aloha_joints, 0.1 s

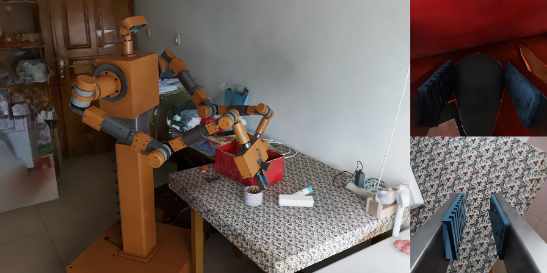R joints 156 -90 -83 -55 -3 96 4, 720 -295 175, 43 4 -90, -13 -99 -10, 21. L joints -137 -108 99 -50 -28 107 103, 532 93 54, -32 -44 -84, -78 62 -3, 44. Camera 995 -1672 873, -33 88 -34, 94 35 0
[-2.392, -1.880, 1.735, -0.876, -0.485, 1.872, 1.795, 0.50, 2.729, -1.577, -1.448, -0.959, -0.053, 1.676, 0.071, 0.24]

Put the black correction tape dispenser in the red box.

[-2.371, -1.885, 1.732, -0.905, -0.473, 1.871, 1.793, 0.38, 2.748, -1.575, -1.445, -0.935, -0.054, 1.681, 0.070, 0.24]
